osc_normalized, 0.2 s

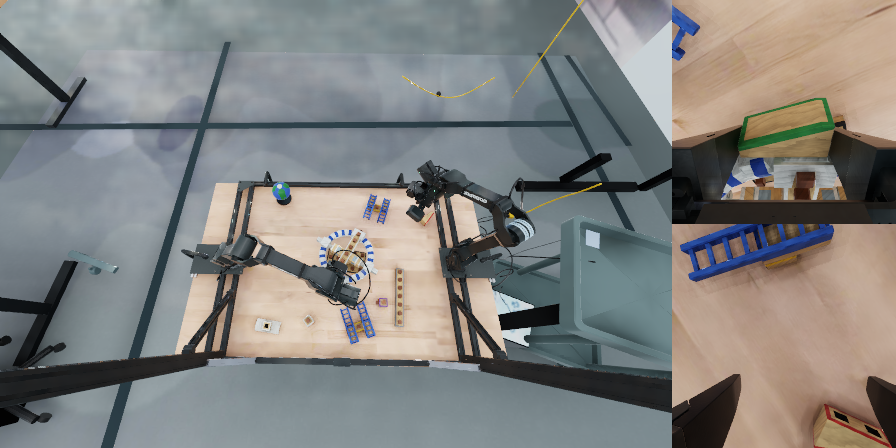R 214 -295 101, 5 25 -97, 82 -56 -10, 70. L -99 32 80, 25 -12 -96, 48 88 1, 63. Camera -290 22 1046, 41 1 -91, 2 -100 0

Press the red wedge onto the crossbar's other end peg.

[0.003, -0.148, -0.052, -0.053, -0.014, -0.180, -0.78, 0.000, 0.000, 0.000, 0.000, 0.000, 0.000, 0.45]
